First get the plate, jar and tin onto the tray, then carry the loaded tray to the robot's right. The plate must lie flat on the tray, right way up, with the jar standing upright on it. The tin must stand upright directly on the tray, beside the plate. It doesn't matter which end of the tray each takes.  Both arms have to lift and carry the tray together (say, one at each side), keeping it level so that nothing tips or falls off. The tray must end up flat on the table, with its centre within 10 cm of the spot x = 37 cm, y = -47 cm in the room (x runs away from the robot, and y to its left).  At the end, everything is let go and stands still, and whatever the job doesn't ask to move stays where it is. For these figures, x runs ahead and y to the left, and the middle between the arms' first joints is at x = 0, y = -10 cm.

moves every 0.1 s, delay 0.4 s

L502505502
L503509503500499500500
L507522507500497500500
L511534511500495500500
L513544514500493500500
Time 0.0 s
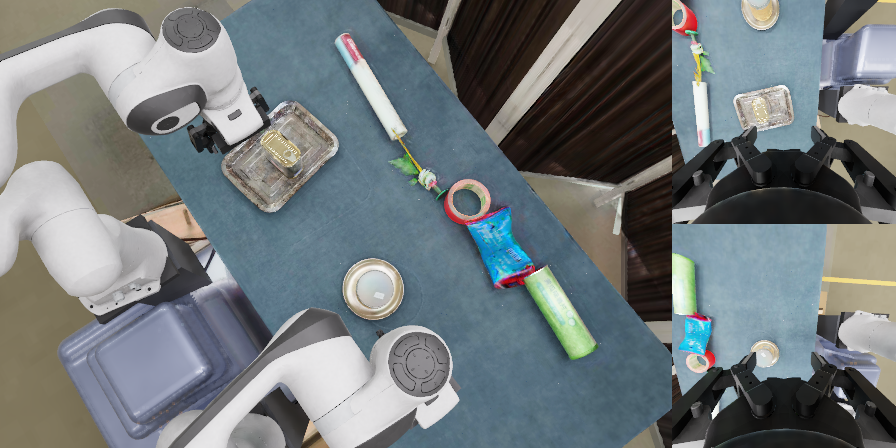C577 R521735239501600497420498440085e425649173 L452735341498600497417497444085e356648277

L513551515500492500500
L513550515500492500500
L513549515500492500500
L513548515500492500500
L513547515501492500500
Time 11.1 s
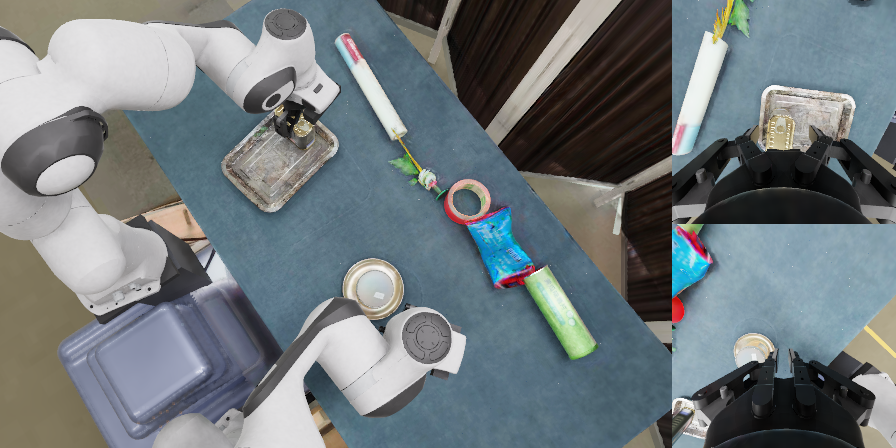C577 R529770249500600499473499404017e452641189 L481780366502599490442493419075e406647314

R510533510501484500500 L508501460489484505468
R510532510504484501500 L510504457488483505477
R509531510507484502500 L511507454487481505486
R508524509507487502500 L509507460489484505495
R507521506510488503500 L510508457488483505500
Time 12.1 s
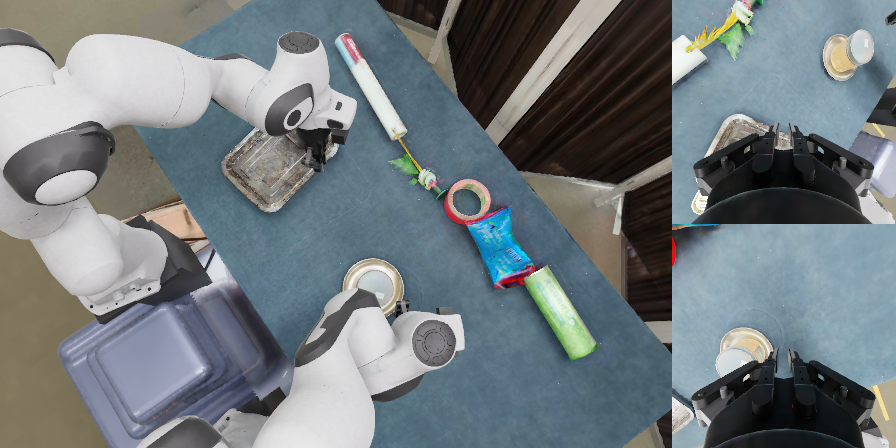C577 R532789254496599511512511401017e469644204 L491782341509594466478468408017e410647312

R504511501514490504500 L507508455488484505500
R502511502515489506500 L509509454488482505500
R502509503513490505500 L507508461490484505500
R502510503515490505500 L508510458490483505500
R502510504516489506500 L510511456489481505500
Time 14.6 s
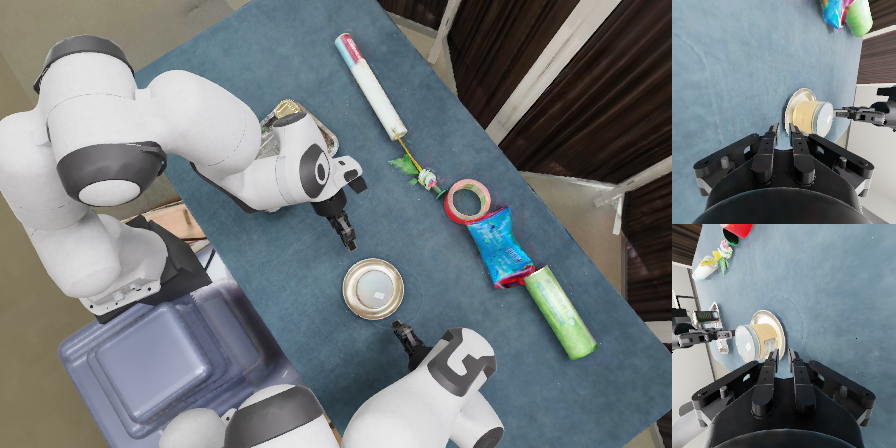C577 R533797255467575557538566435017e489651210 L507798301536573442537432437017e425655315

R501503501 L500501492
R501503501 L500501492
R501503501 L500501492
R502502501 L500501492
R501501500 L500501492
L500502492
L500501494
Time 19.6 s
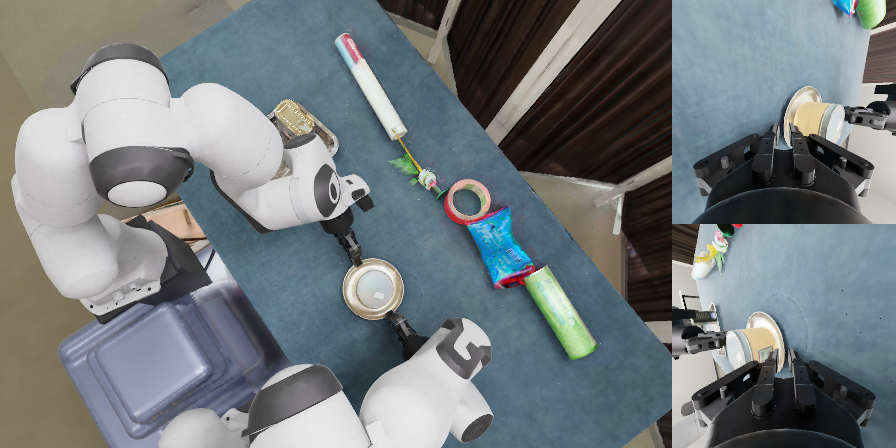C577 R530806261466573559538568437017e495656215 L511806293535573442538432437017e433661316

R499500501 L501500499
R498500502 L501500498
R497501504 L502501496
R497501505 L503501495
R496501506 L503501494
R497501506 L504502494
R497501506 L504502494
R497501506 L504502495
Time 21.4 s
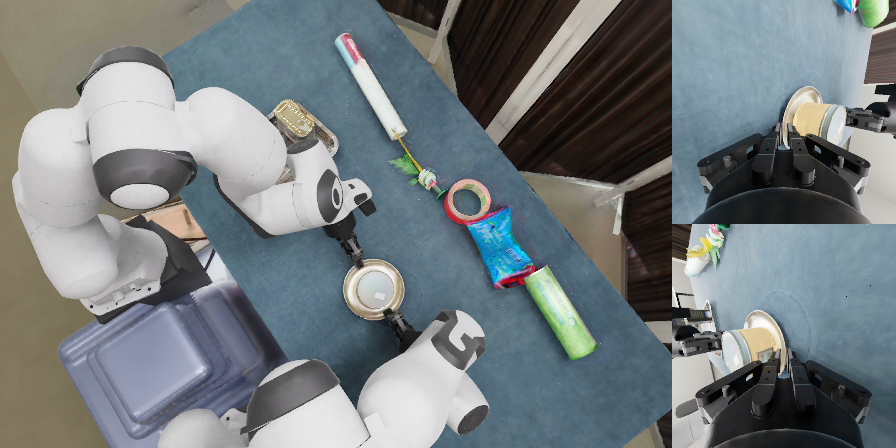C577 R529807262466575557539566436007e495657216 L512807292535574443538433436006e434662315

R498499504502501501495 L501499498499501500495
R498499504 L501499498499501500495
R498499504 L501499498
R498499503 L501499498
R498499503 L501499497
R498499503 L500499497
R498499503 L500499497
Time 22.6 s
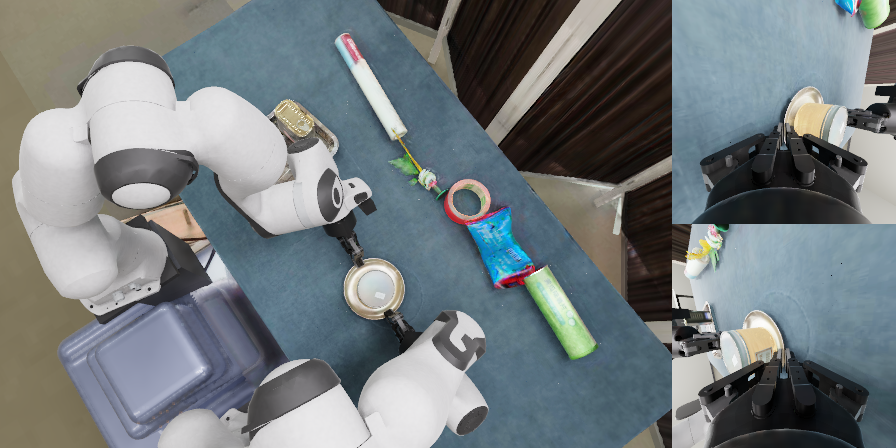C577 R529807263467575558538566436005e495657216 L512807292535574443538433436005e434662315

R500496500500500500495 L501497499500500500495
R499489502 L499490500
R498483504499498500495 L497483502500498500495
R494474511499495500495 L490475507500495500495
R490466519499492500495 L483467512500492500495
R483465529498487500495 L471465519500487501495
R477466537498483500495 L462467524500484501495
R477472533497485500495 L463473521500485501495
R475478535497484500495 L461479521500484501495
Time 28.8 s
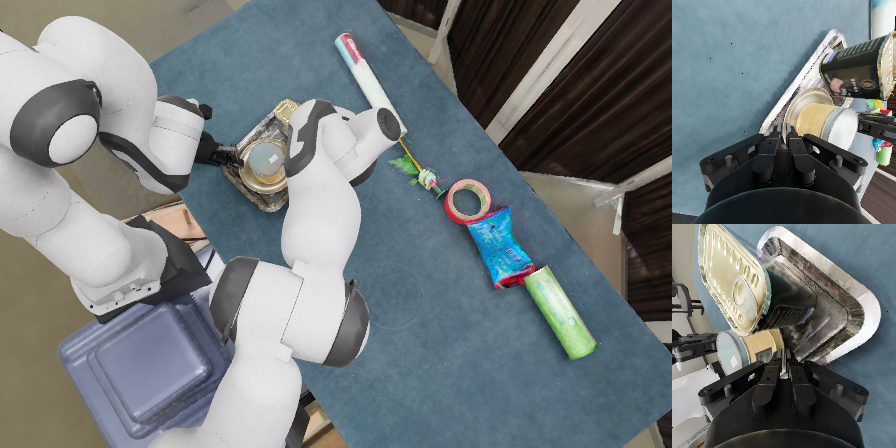C577 R475806352443582503582557497006e483684258 L441807353555584498584445497006e402647320

R502501498 L503497499
R502501498 L503497499
R502501498 L503497499
R502501498 L503497499
R502501498 L503497498
R501500498 L502497498
R501500498 L502497498
R501500498 L501498498
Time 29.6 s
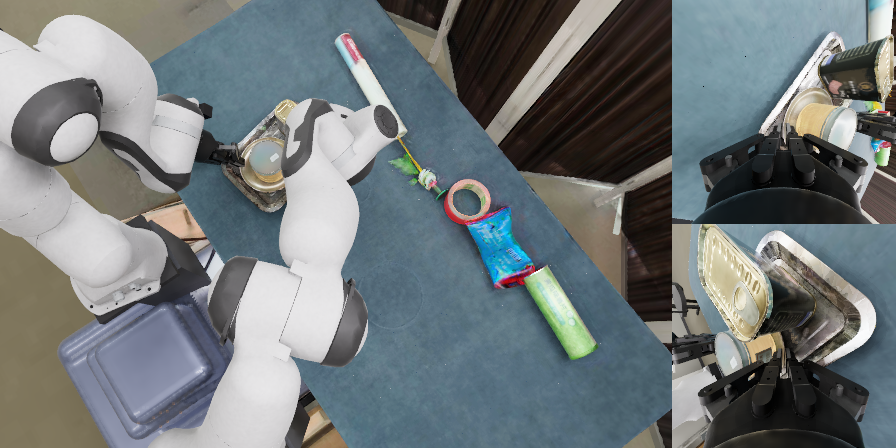C577 R475806352444583503583556497006e482684258 L441806354555583499583445497006e402647321

R500500498 L501498498
R500500498 L501498498
R500500498 L501498498
R500500498 L501498498
R500500498 L501498498
R500500498 L501498498
R500499498 L501498498
R500499498 L500498498
R499498498 L500498498
R499498498 L500498498
R499499499500500500514 L500499499500500500514
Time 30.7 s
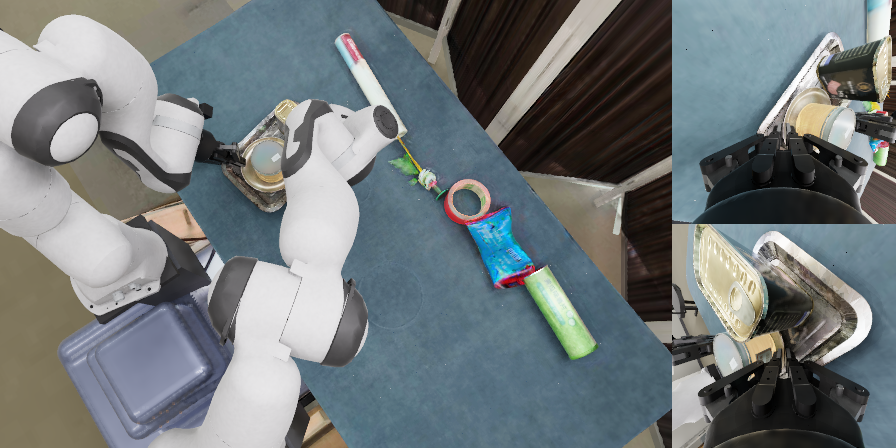C577 R476807352445583503583555496006e482684258 L442806354556583499583444498006e402647321

R499501500 L500500500
R500500500500500500506 L499499500500500500506
R503500499 L493501500
R507498498500499500494 L489500500500500503494
R505494498 L488497501
R508490498 L485493501
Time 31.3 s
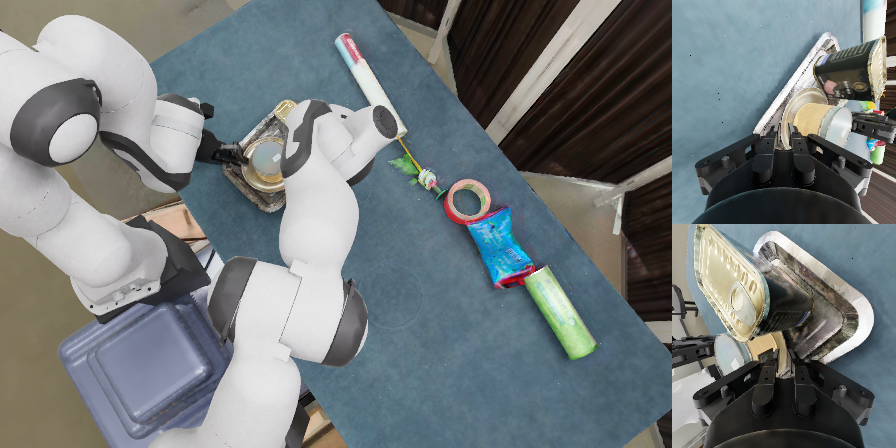C577 R475806352445584504583555495018e482683258 L444805354558582498582442497017e402647320

R510485498 L482489501
R514476498 L479482501499500503500
R516468497 L475477501499499503500
R518464495499500502511 L474476504499500504511
R519462493499502502511 L474476507499502504511
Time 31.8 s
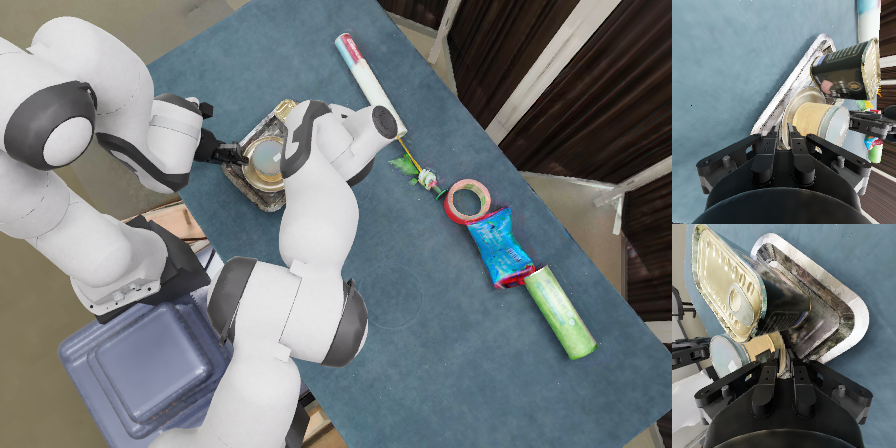C577 R476806352446584504584554495012e482683257 L443803354558581499581442496012e399646317

R519470489499507502508 L480484514499507504509
R517478484500512503500 L484492520499511504500
R514487480500516504500 L489500525498515503500
R512492480501520504500 L493507530498517503500
R511494480502522503500 L495512535498519504500
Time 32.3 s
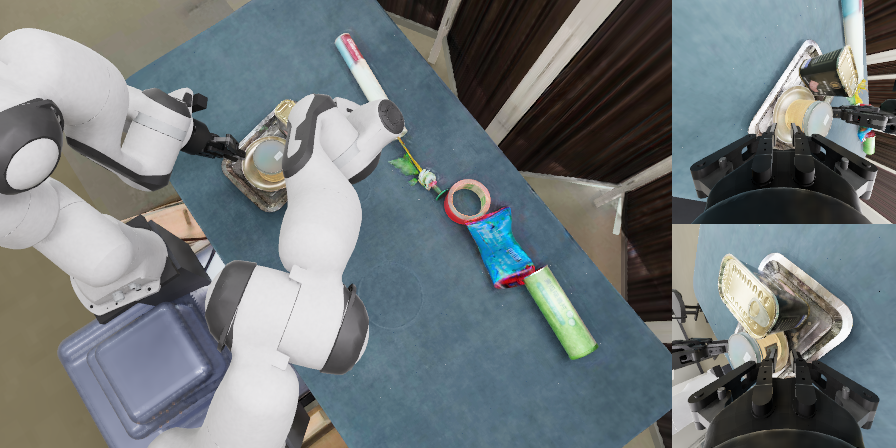C577 R480798354447584506584554492024e482679255 L441794355559581495580441491023e393643310

R510493481502522503500 L495517537497520504500
R510492481502522503500 L495520539497520505500
R511490481502522503500 L495522540497520505500
R512490482502523502500 L495523540498520505500
R512490482502523502500 L495523540498521505500
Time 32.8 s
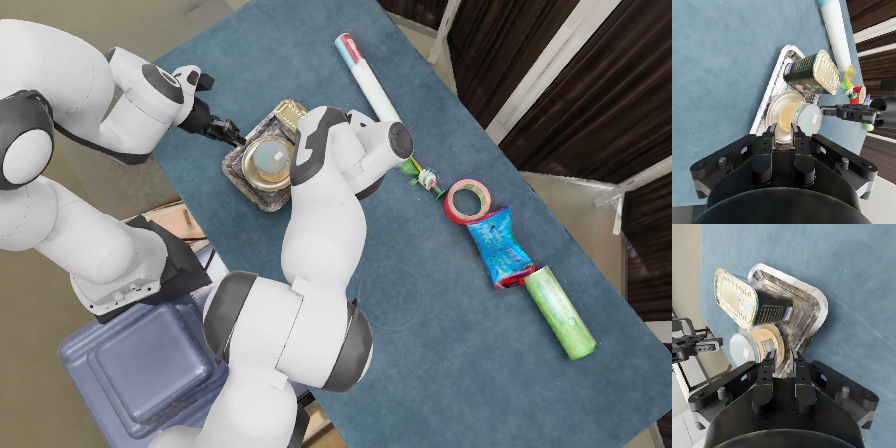C577 R483798349447583519578556473023e483673250 L444790362559579482573439471023e391643312

R511492484502521502500 L494525538498520505500
R509494486502520502500 L493527537499519505500
R506500491502514502500 L492533529499514504500
R504504496502510502500 L491537521500510504500
R504504500503505501500 L488536514500506505500
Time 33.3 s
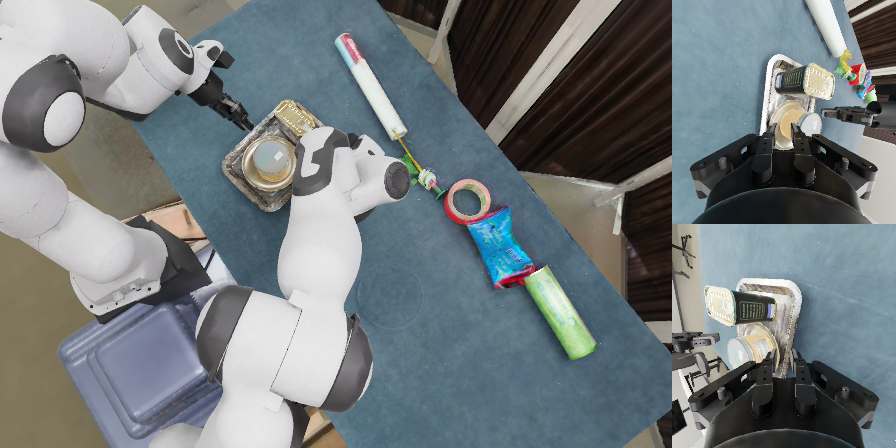C577 R485799343453582534566558452023e482668245 L448790372552578465562437453023e397648324

R504504504503502501500 L487535509500504505500
R504505507503501501500 L488531507500503505500
R504507508504500501500 L489528507501502505500
R505506509504500501500 L489525508501501505500
R505506510504499500500 L490525508501500504500
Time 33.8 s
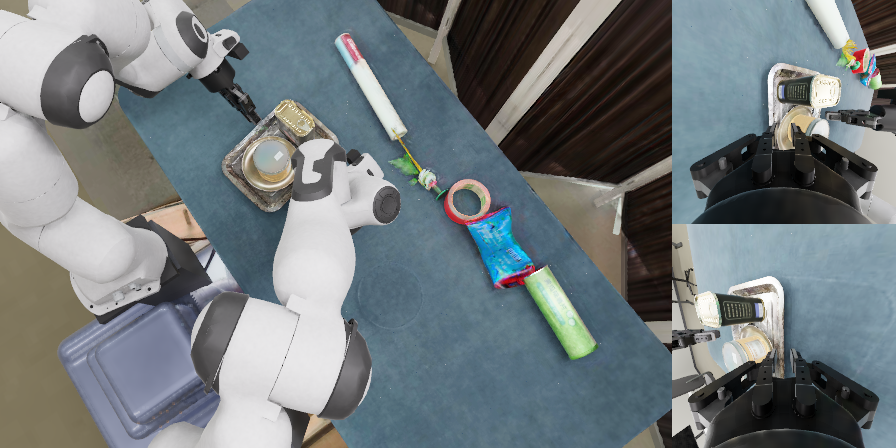C577 R485801340457582539558558443023e482667244 L451796377548577459556437447023e402652332

R505506512504499500500 L490525508502500504500
R506504513505499500500 L490525508502500504500
R506503514505499500500 L490524509502499504500
R507502514505499501500 L490524510502499504500
R508501514505499501500 L490522511503499505500
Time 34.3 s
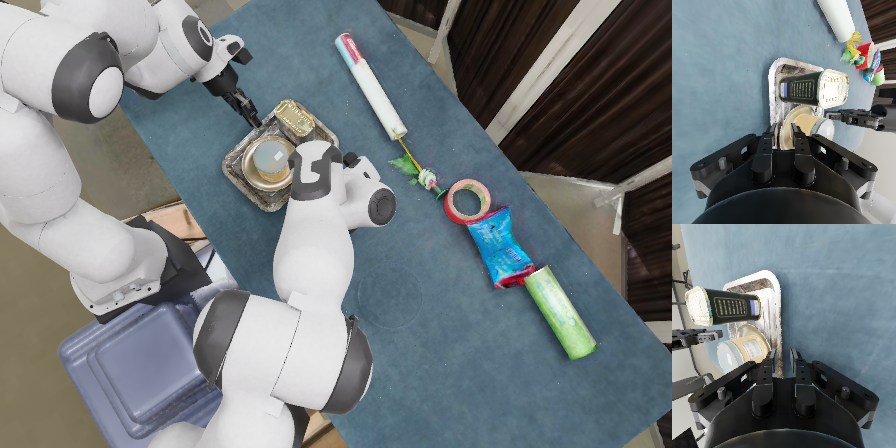C577 R483804340458582539558557442023e482668245 L451799375547577457555436446023e404654335

R509500514505499501500 L489521511503499505500
R509499513505499501500 L489521512503499505500
R509498513505499500500 L488520512503499505500
R509498513505499500500 L488521512503499505500
R509498513505499500500 L488521512503499505500
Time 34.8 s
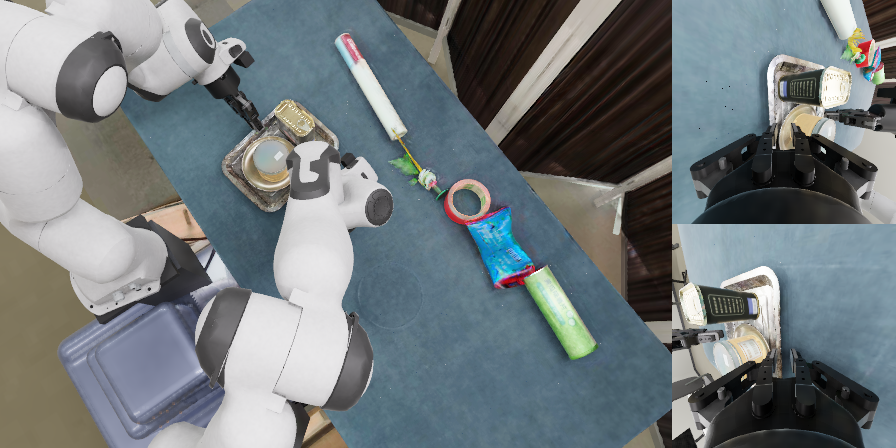C577 R482805340458582539558557442023e483669246 L452800374547577456555436446023e405655336

R509498513505499501500 L488521512503499505500
R509498512505499501500 L488521512503499505500
R509498512505499501500 L488520512503499505500
R509498512505499501500 L489518510502499504500
R509498512505499501500 L491513507502499503500
R509498512505499501500 L493509506
R508499510504498501500 L493507505
R505500507503498501500 L494507505
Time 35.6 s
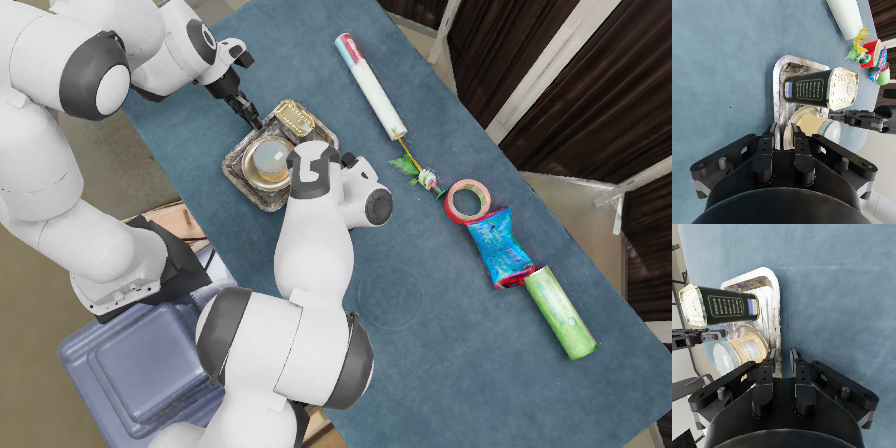C577 R482805340458582539558557442023e483669246 L451803376545578457556438446023e406656336

R502500504 L494506505
R498500502 L494506505
R497499501 L494506505
R497498500 L494505505
R497497500 L494505505
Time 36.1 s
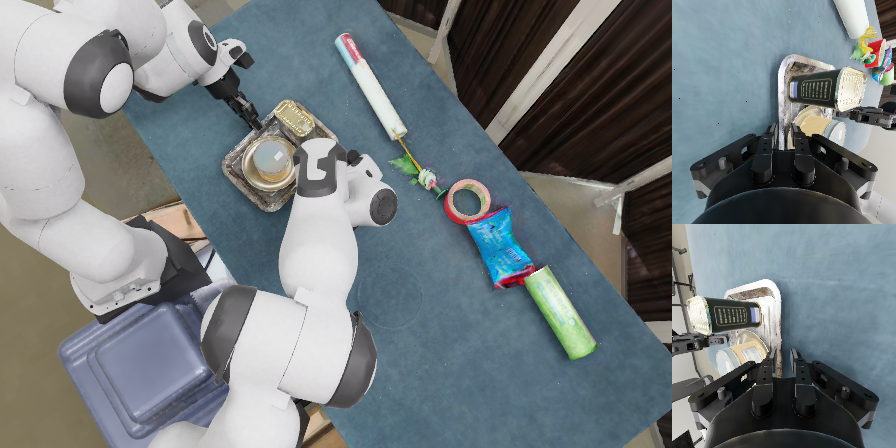C577 R485805343458581542558559444023e484670246 L451804376545579457557438446023e406657337

R497497500 L495505504
R497497500 L496504503
R497497500 L496503503
R497497500 L496503503
R498497500 L496503503
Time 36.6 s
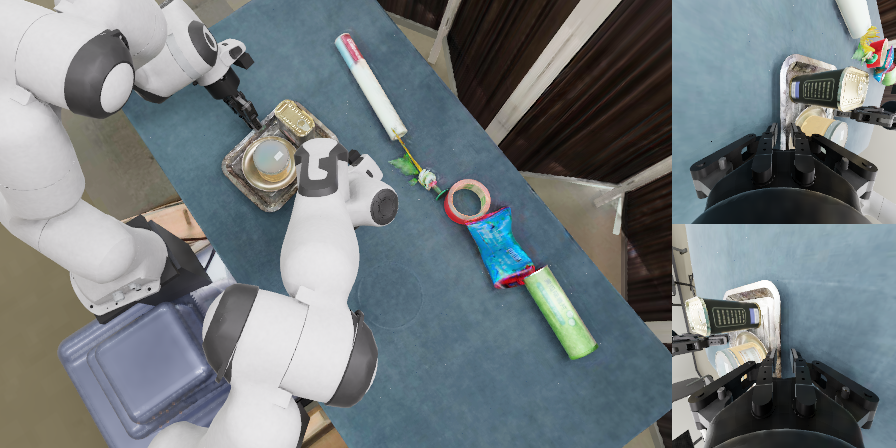C577 R485806343458581542558559444023e484670247 L450804376545579458557439446023e406657338

R499498500 L496503503
L496503503
L496502503
L497502502
L498501502
hold
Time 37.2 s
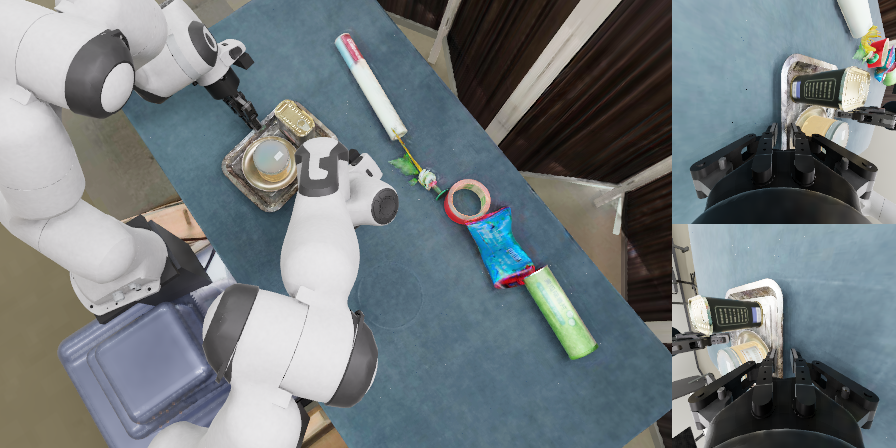C577 R485805344457580542558560445023e484670247 L450805377544579458558439445023e406657338

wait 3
R498500501 L501500499
R497500503 L502500497
R495500505 L504501495
R493501507 L506501494
R492501507 L508501492
R491502508 L509501491
R493503506 L507501492
R495504505 L505501493
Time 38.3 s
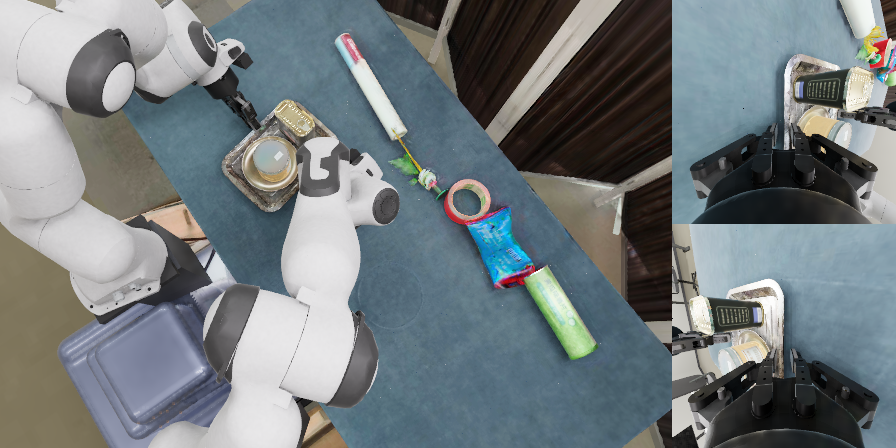C577 R484805344456579542558561445023e484670247 L449805377544580459558440445023e406657338

R496504504 L503500494
R497504504 L502500495
R497504503 L502500495
R497504503 L501500495
R497503503 L501500495
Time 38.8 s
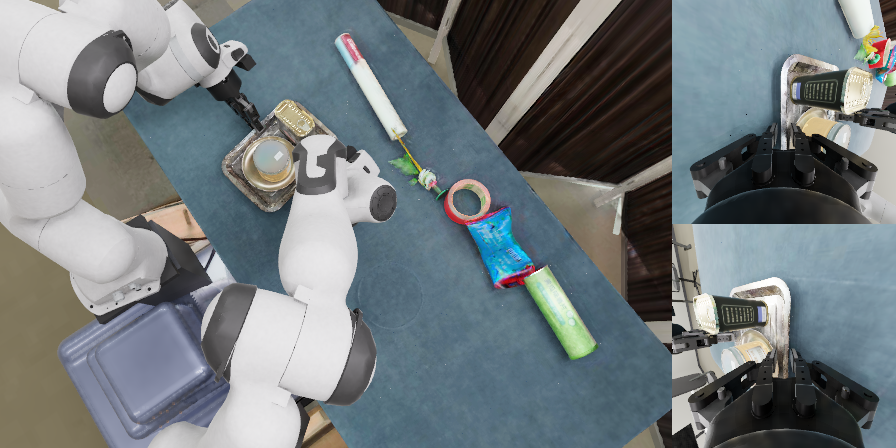C577 R483804345456579542558561446023e484671247 L451805376544579459558439445023e407657338

R497503503 L501500495
R497503503 L501500495
R497503503 L501500495
R497503503 L501499496
R498503503 L501499497
R499503503 L501498499
R500502502 L500498500
R501501502 L500498500
R501501501 L500498500
R502500501 L500498500
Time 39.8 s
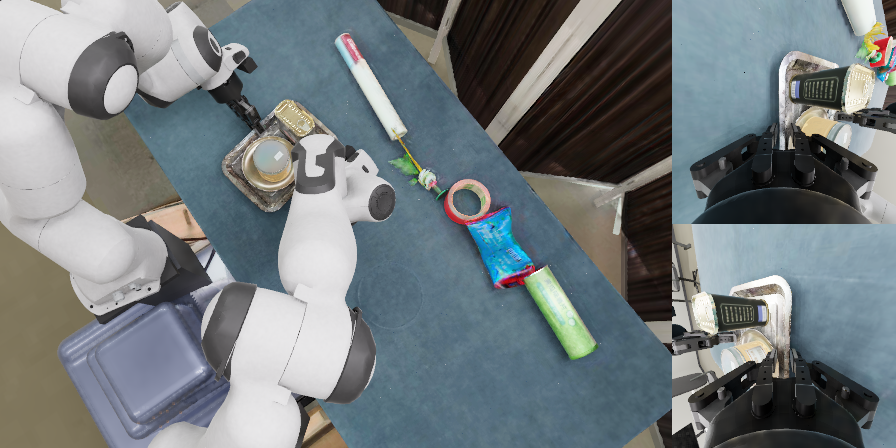C577 R482805346455579542558561446023e484671248 L452806375544580459558440445023e407657338

L500498500
L500498500
L500498500
L500498500
L500498500
L500498500
L500498500
L500498500
hold
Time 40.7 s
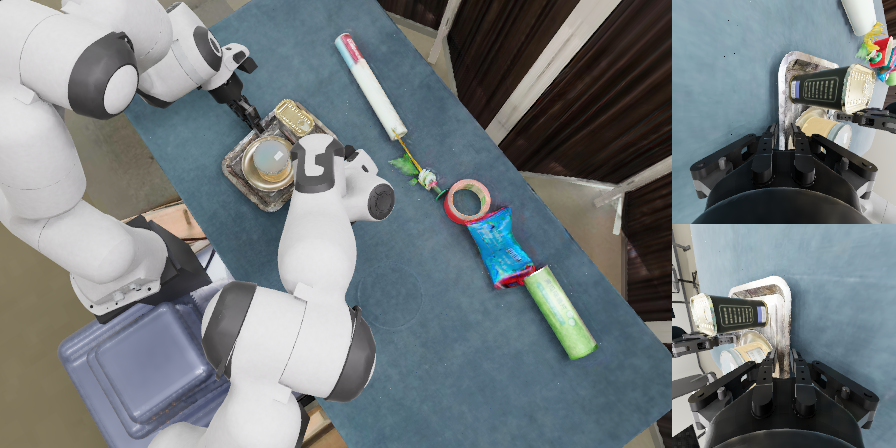C577 R482805346456579542558561445023e484671248 L452806375544580459558440445023e407657338

hold
hold
hold
hold
R500501499500500499495 L499501500499500500495
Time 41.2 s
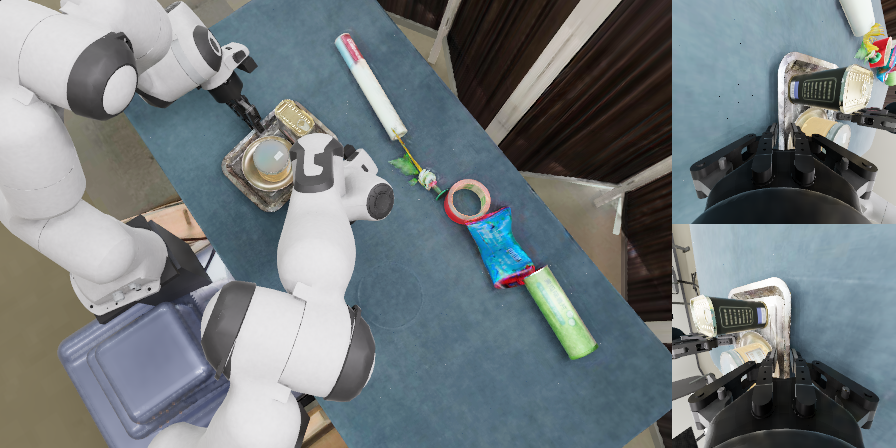C577 R482805346456580542558560445023e484671248 L452805375544580459558440445023e407657337

R501502498500500499495 L499501501499500500495
R501502498500500500491 L498502501499500500490
R499501497500499500495 L499502501499500500494
R499501498500499501484 L499502501499500500483
R498499499500499501488 L501501499498501499487
R497499499500499501490 L501501499498501499490
R497499499500499501490 L501501499498501499490
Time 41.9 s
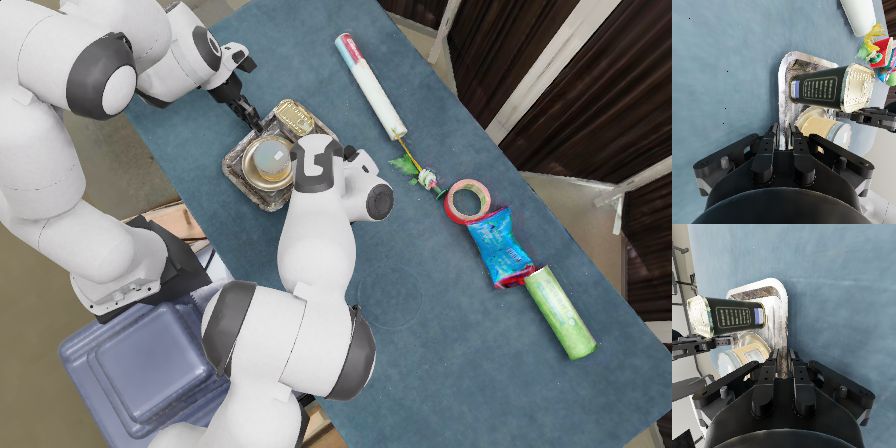C577 R483806346458580542558560444012e484672248 L451806376544580460559441445013e407657337

R497499499500499501490 L501501499498501499490
R497499499 L501501499
R497499499 L501501499
R497499499 L502501499
R497499499 L501501499
R497497499 L501499499
R497495499 L502496499
R498489498 L502491498
R499483496 L503485496
R502474490 L507476491
R505465484 L510467485
R511460473500502501490 L517462475499503500490
R516459463 L522460465499503500490
R513466465 L519467467499503500490
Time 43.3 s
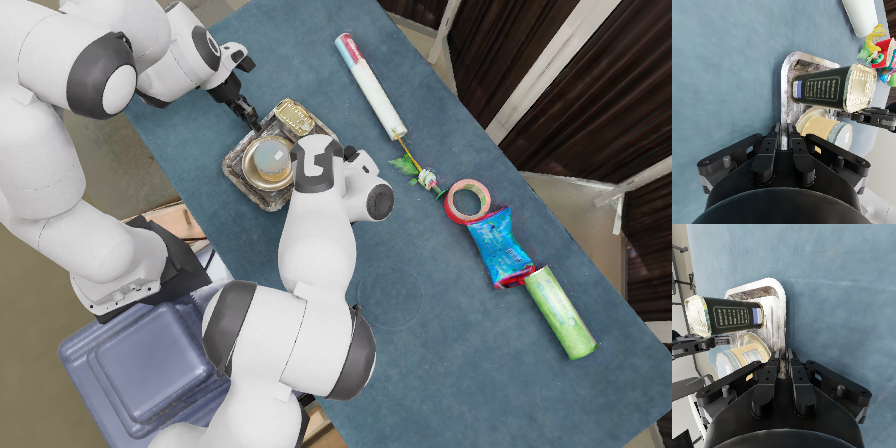C577 R483806346458581542559559445010e484670247 L451806376544580460559440445010e407656336

R514472460500502501490 L520473462499503500490
R515477458500502501490 L521478460499503501490
R515481459 L521482460500503500490
R518484456501502500490 L525484458501503500490
R521486454502502500490 L527486456501503500490
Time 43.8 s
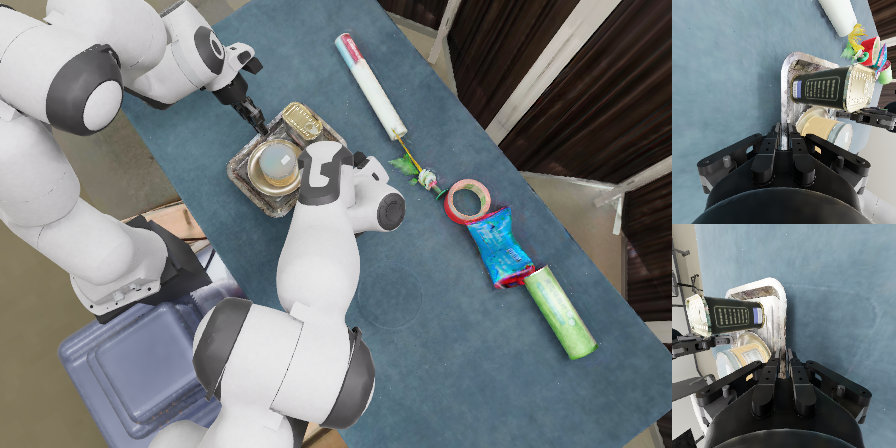C577 R489797338458580542557559443010e483664240 L457797368544579458557439444010e405652330

R521488453502502500490 L528488455502503500490
R522488452502502500490 L528489454502503499490
R522489452503502500490 L529489454502503499490
R521489452503503500490 L528489455502503499490
R521489453503503500490 L528489455502504499490
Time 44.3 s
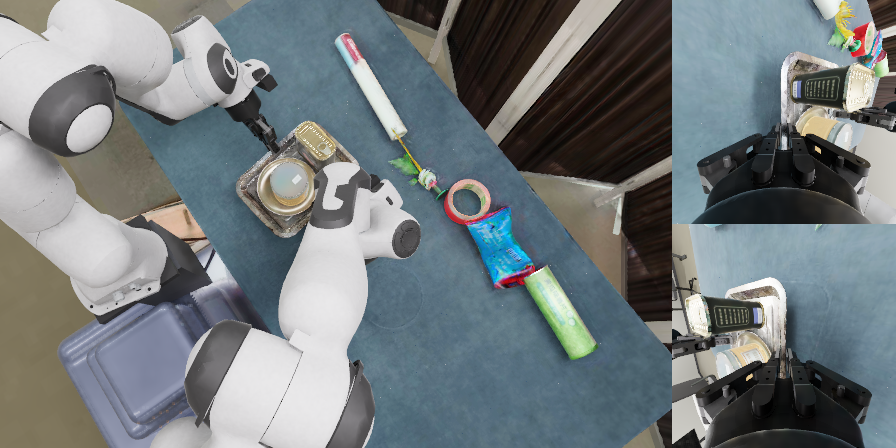C577 R496795323459581542555559440010e483658232 L465795355541579455555439444010e406649323

R521489453503503499490 L529489455502503499490
R521489454503503499490 L529489456502503499490
R521489454503503499490 L529489456502503499490
R521489454503503499490 L529489456502503499490
R521489455503503499490 L529490456502503499490
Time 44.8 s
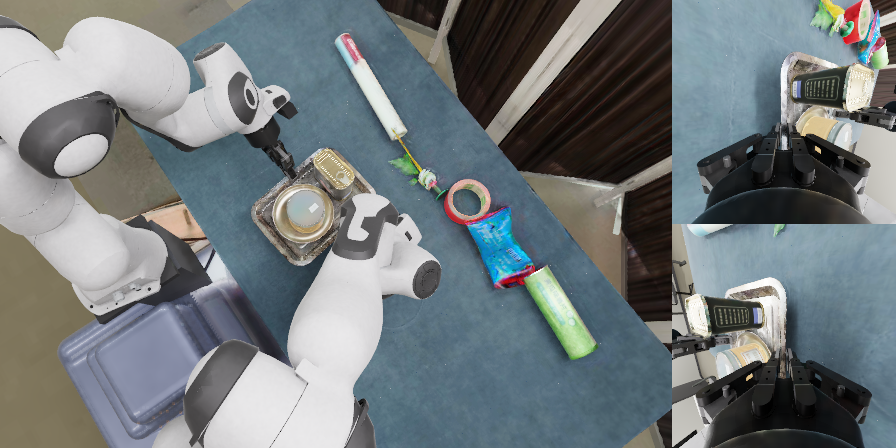C577 R505795306460581543552559438010e483654225 L475795339540579453553439442010e408648318

R522489454503502499490 L529490456502503499490
R522490454503502499490 L529490456502503500490
R523490455502502499490 L530491456502503500490
R524490455502502499490 L531491456502503499490
R525490454502502499490 L533492456501503499490
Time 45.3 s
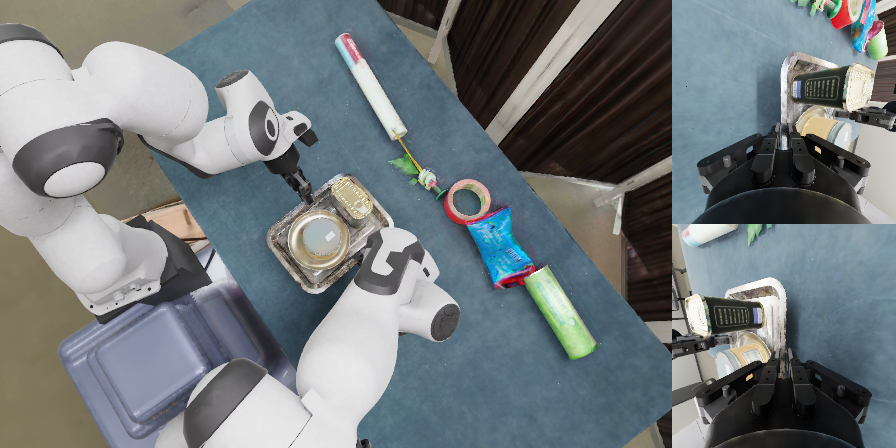C577 R513795290462581545550559437010e483651218 L485795324538579452551439440010e411648314

R525490454502503498490 L533494456501503499490
R526491454502503498490 L534495456501504499490
R526492454502503498490 L534496456501504499490
R526492454502503498490 L534497456501504499490
R526492454502503498490 L535497456501503499490
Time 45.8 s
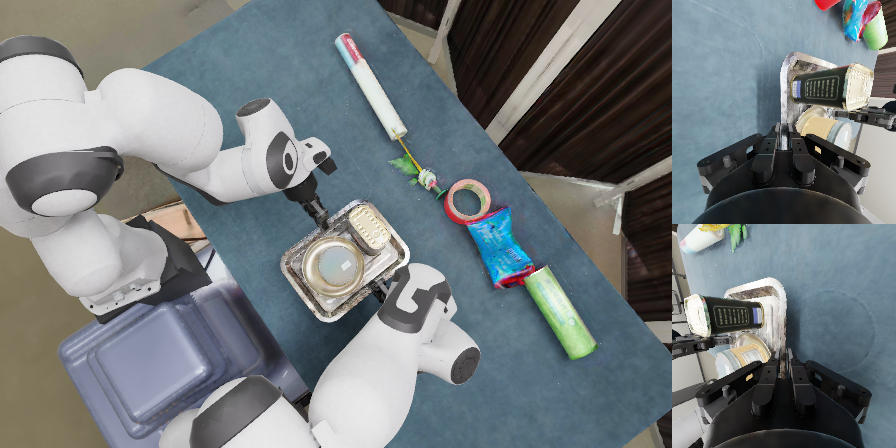C577 R521795274463580547547560435010e484650212 L494794308536580452549439438010e414649309

R527492454502503498490 L535497455501503499490
R527492454502502498490 L535497456501503498490
R527492455502502498490 L535497456501503498490
R528492456502502497490 L536497457501503498490
R528492457502502497490 L536497458501503499490
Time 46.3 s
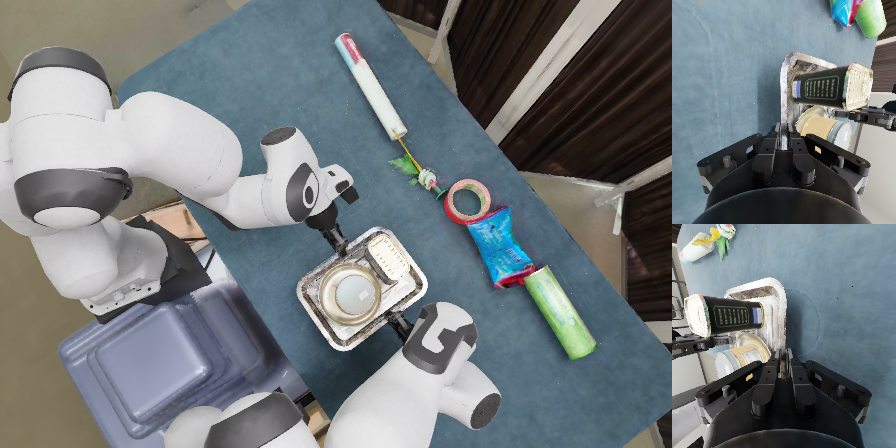C577 R530795257464580548544560433010e486649207 L504793293534580450547440436010e420651306

R529493457502502498490 L537498458501503499490
R529494457502502498490 L537498457501503499490
R530495457502502498490 L537498458501503499490
R530496457502501499490 L537499458502503499490
R530497457502501499490 L537500457502502499490
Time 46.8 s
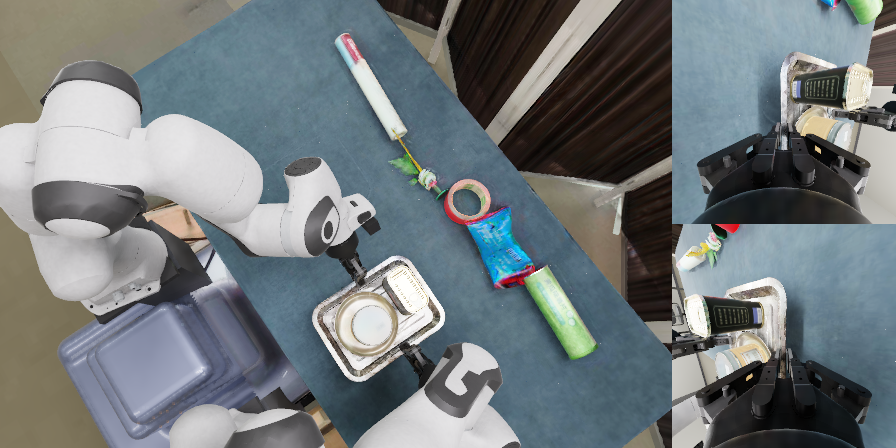C577 R538794240467581549542559431010e488649202 L513793277532579448544439434010e426654304

R529498459503501499490 L536501459502502499490
R529501459 L536503459
R529502459503501499490 L536505458502502500490
R526502465 L532505465
R526506466 L531509465
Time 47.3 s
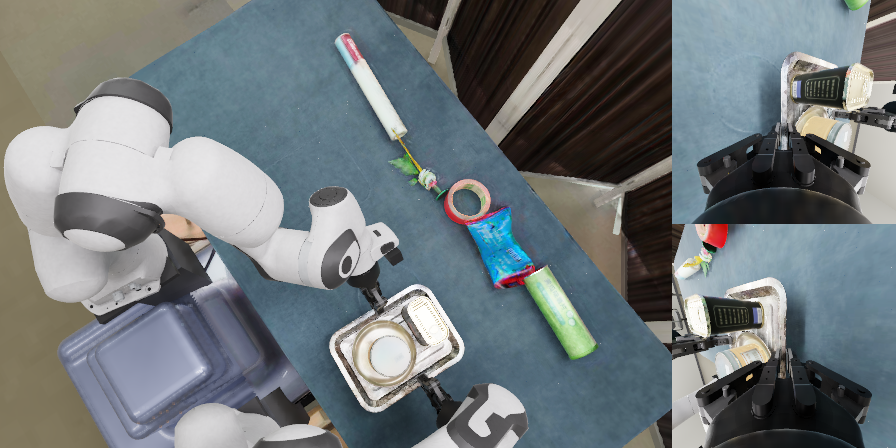C577 R547793224470581550540559430010e491651198 L523793262531579447541439433010e433658300

R525508469 L529511468
R521506477 L525510476501500499490
R519509481 L522513479
R517510484 L520513483
R514508489 L517511487
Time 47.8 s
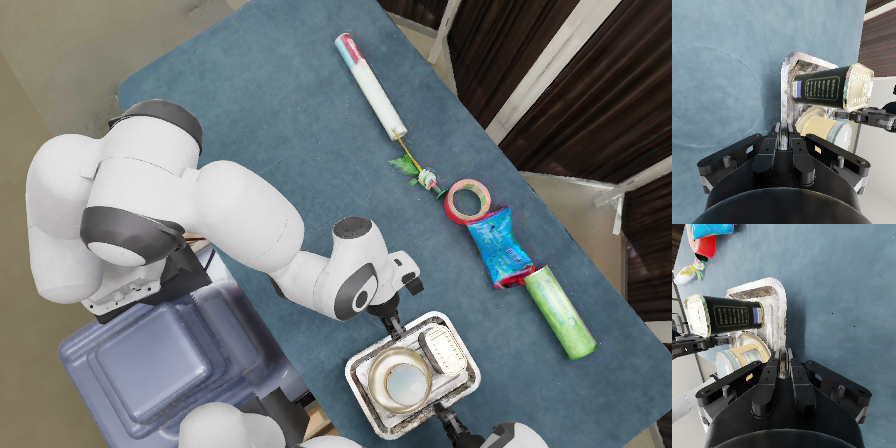C577 R554795211471581551538559429010e496653195 L531795250529579447540439432010e439663297

R511508491 L515511489
R510508493 L513511491
R508505495503499498490 L512508493
R507505497503499498490 L511508495
R507504498503499498490 L511507497502501498490
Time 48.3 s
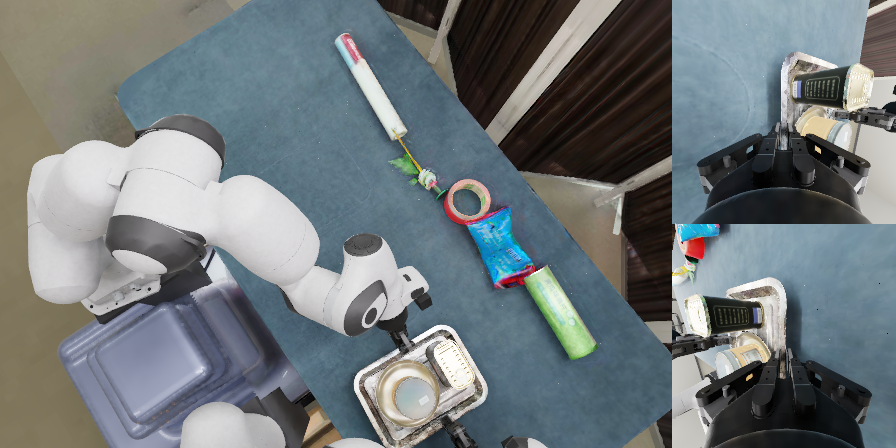C577 R558801205470581551538559429010e503658194 L535800243529579446540439432010e445669295

R507503499503499497490 L511506498503501498490
R507503500503499497490 L511506498503501497490
R506503500503499497490 L511506499503501497490
R506502500503499497490 L511505499503501497490
R506502501503500497490 L511505500503501497490
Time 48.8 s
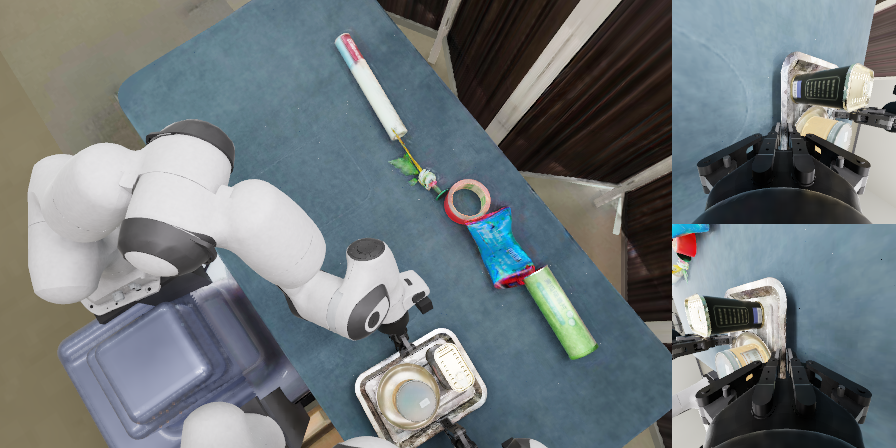C577 R558804204469581550537559428010e506660194 L536804242528579446541439433010e447672295

R506501501503500496490 L511504500503501496490
R506501501503500496490 L511504500503501497490
R505501501503500497490 L510503500503501497490
R505501501503500497490 L510503499503501497490
R505501501503500497490 L510503499503501497490
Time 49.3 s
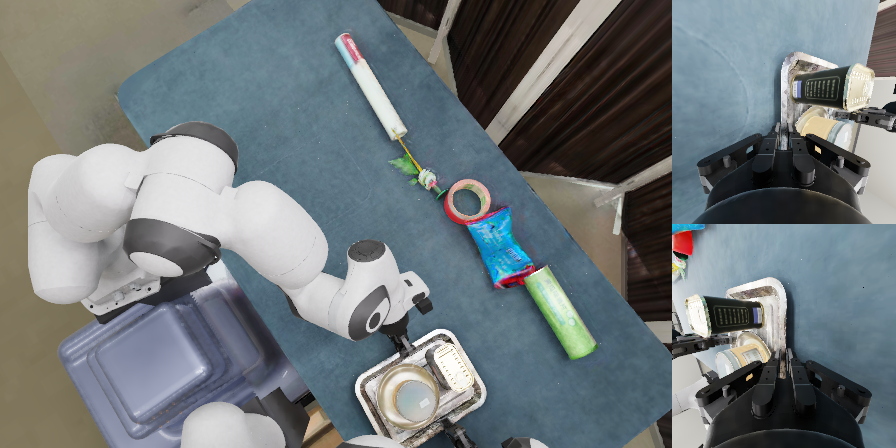C577 R559805203469581550537559429010e507661194 L536805242528579446542439433010e448673295

R505501501503500497490 L510503499503501497490
R505500501503500497490 L510503499502501497490
R505500501503500497490 L510503499502501497490
R504500500502500497490 L509503499502501497490
R503499501502500498490 L508502499
R503499501502500498490 L507502499
R503499501 L507502499
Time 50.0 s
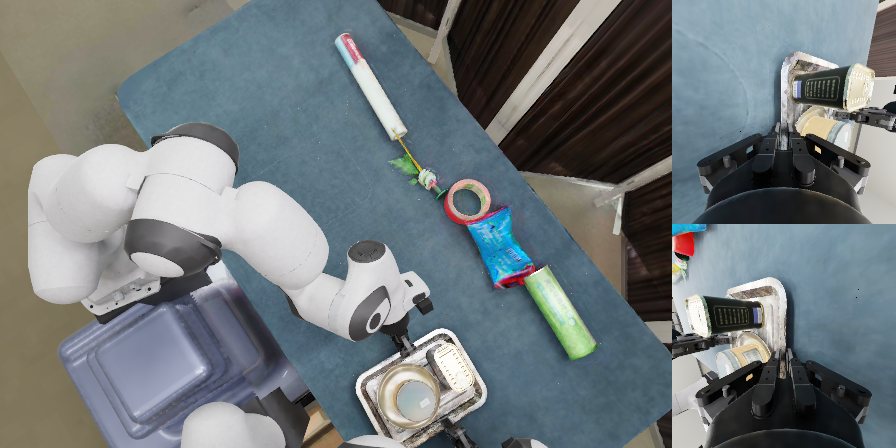C577 R559806203469580551538560429010e507662194 L536805242528579446541439432010e448673295

R503499501 L507501499
R502499501 L507501499
R502499501 L507501499
R502499501 L506501499
R502499501 L506501499
R502499501 L506501499
R501498501 L505501499
R501498501 L505500499
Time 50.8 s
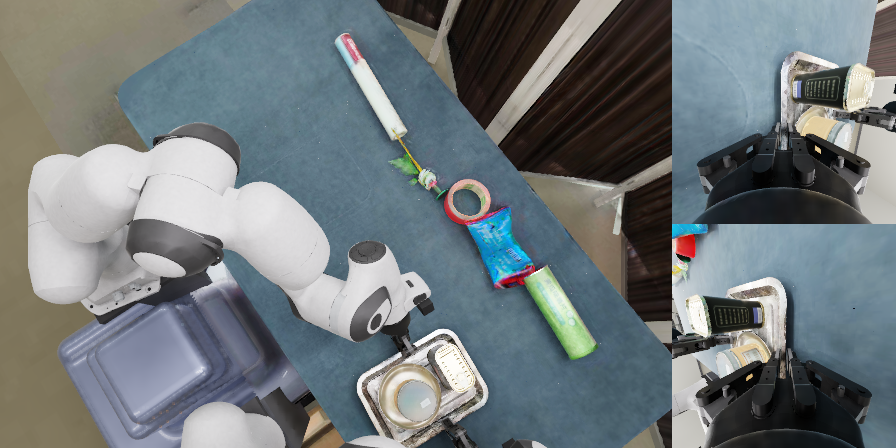C577 R560806203470580552538560429010e508662194 L537806242529579447540439431010e448674295

R501498501 L504500499
R501498501 L504500499
R501498501 L504500499
R501498501 L504500499
R501498501 L504500499
R500498501 L504500499
R499498501 L503500499
R499498501 L502500499
R498498501
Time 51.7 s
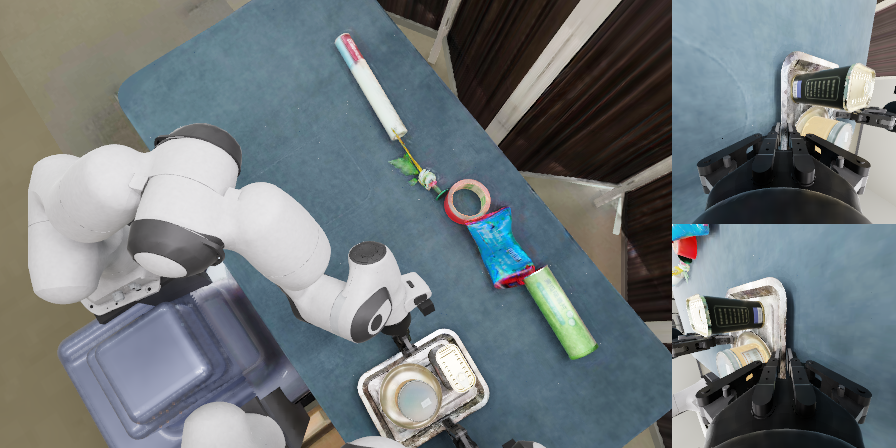C577 R560806203471580552539560430010e508662193 L538806242529580447539439431010e449674295

R498498502
R499497500500500500514 L500498500500500500514
R501496499 L499496501
R501495498500500500508 L498495503500500500508
R502494496 L496495505
R502491492 L491495510
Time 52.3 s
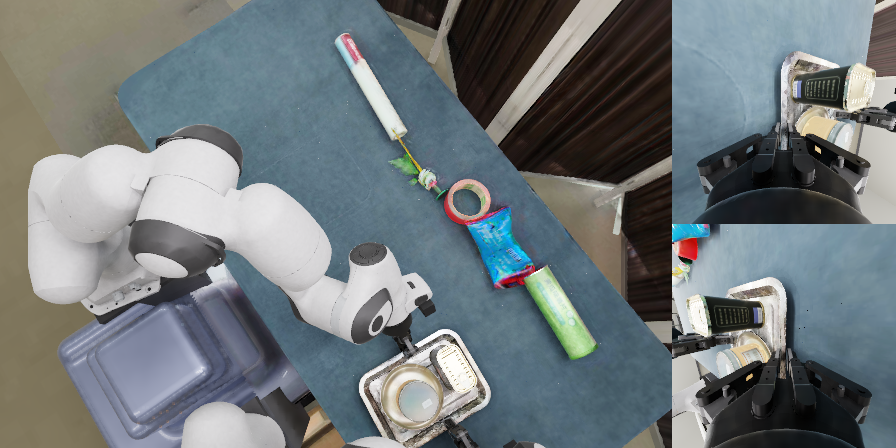C577 R561806203471580552539560430010e508662193 L538806241530580447539439431010e449675295

R502489489 L489492512
R503485485 L486486517
R504481482 L483481521
R504472477499500502540 L479470525500501502540
R505464474499499503540 L475462526499501502540
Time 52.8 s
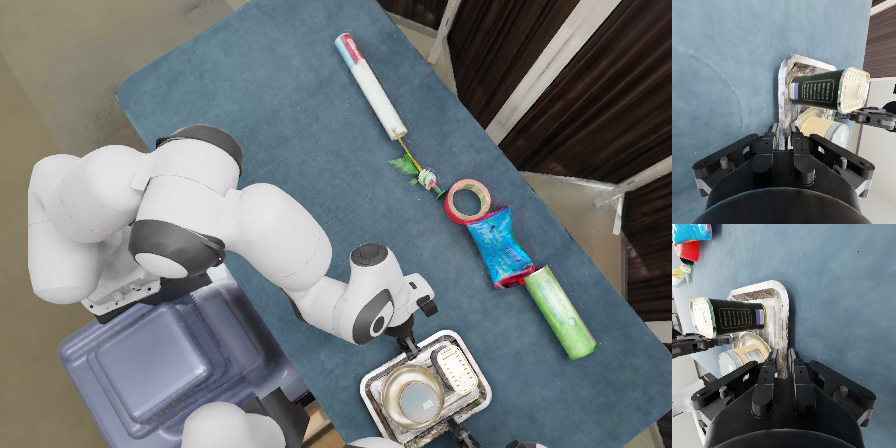C577 R562805203472580553540559430018e508662193 L539805241531579447539439431018e448674295

R504455475498500503540 L472454525499501503540
R503450477498500503540 L470450524498501504540
R500455483497501504540 L470456520498500505540
R497463487497501504537 L470465516499500506539
R494478491497501505528 L472480512499500506530
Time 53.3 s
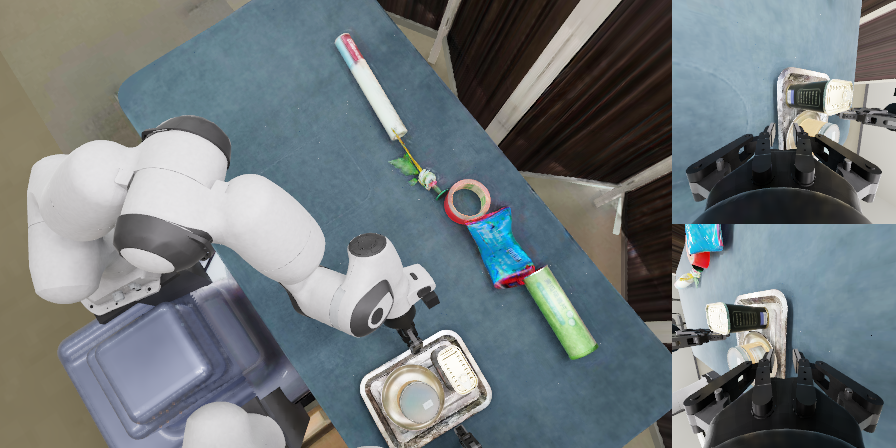C577 R566796197473580554542560432039e505659191 L540796247533579448537439430038e444668296

R492489492496501505518 L474491510499500506522
R491497493496501505509 L476499508498500506514
R491500493496501505500 L478502508498500506505
R491500493496501505500 L480502508498499506500
R491500493497502505500 L481501508498499506500
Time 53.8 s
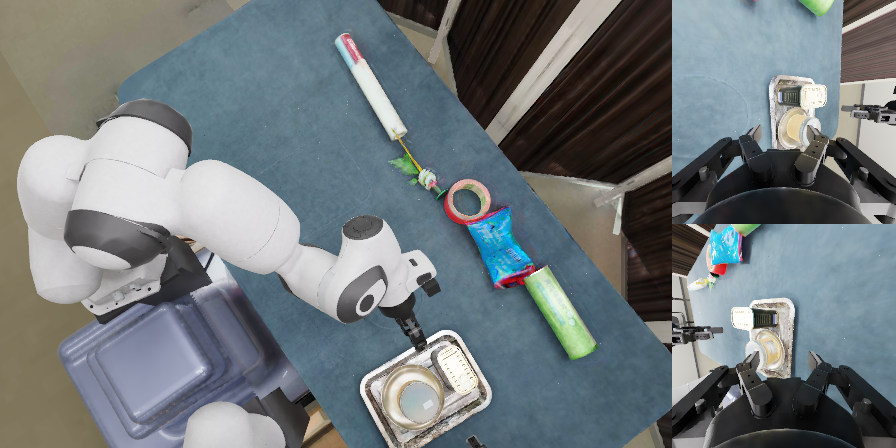C577 R569784195474580555543560432085e499655189 L538783250534579448535438430080e435660296

R492500493497502505500 L482500507498499506500
R492500493497502505500 L482500507498499506500
R492500493497502505500 L482500507498500505500
R492500493497501505500 L482500507498500505500
R492500493497501505500 L482500507498500505500
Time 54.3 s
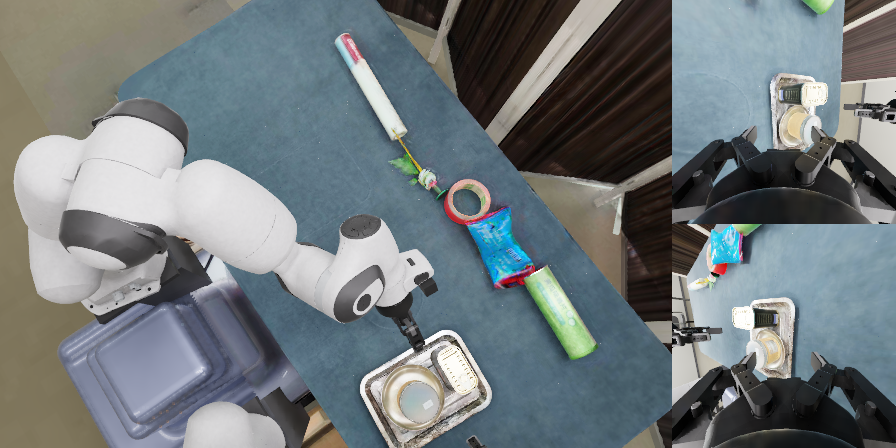C577 R569784194474580554543560432085e499655189 L537783250533579448536439430085e434659296

R493500494497501504500 L482500507498500505500
R494500495497501504500 L482500507498500505500
R494500495497501503500 L482500507498500505500
R494500495497501503500 L484499507499499505500
R495500495497501503500 L488498505499499503500
